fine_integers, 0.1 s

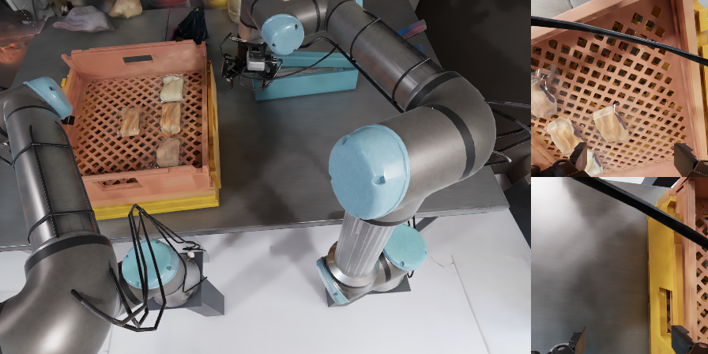R 477 49 285, -1 18 -98, -4 98 18, 87. L 352 533 348, 47 -16 -87, 30 95 0, 88. Camera -189 21 942, 48 -1 -88, -6 -100 -2
47701,4940,28518,595,-31234,-2773,8734,35223,53307,34802,4030,25920,-1129,8760

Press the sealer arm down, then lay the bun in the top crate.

done
